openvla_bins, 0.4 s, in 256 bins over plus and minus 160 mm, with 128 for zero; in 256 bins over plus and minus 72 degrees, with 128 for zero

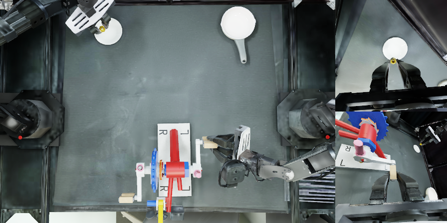R 125 89 684, -76 -23 60, -1 -93 -38, 16. L -217 -275 776, 1 3 100, 74 -67 2, 17. Camera 832, -1 -6 -100

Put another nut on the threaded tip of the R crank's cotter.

127 128 127 128 128 128 61 142 170 109 128 128 128 0
